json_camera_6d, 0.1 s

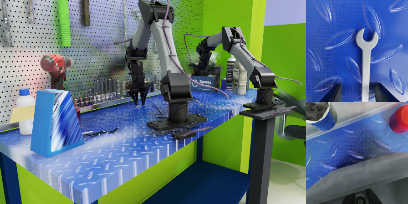R 291 -150 1513, -22 82 53, 84 -12 53, 8. L -63 1 1102, 6 93 35, 94 6 -33, 30. Camera 241, -1 -98 -21
{"right": {"position": [0.291, -0.150, 1.513], "rotation": [-0.500, -0.563, 0.659, 0.837, -0.119, 0.534], "gripper": 0.008}, "left": {"position": [-0.063, 0.001, 1.102], "rotation": [0.327, -0.355, 0.876, 0.943, 0.060, -0.328], "gripper": 0.030}}

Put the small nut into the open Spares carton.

{"right": {"position": [0.290, -0.156, 1.516], "rotation": [-0.498, -0.576, 0.649, 0.839, -0.129, 0.529], "gripper": 0.021}, "left": {"position": [-0.057, 0.007, 1.098], "rotation": [0.342, -0.343, 0.875, 0.937, 0.050, -0.346], "gripper": 0.025}}
